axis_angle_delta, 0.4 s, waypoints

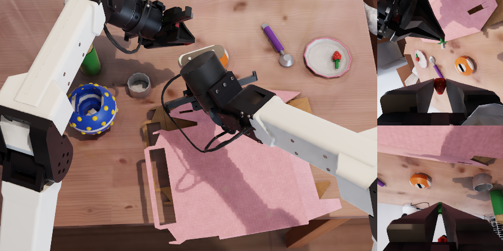R 406 -18 121, 66 14 -74, -27 96 -6, 6. L 472 11 171, 6 -71 -70, 25 69 -68, 18. Camera -2 29 885, 39 -2 -92, -4 -100 0

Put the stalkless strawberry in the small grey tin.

right position: -0.3 0.1 -0.6; rotation: 0.04 0.98 0.21 1.2; gripper: 0.0
left position: 0.5 0.1 0.1; rotation: -0.35 -0.90 0.27 1.2; gripper: 1.1
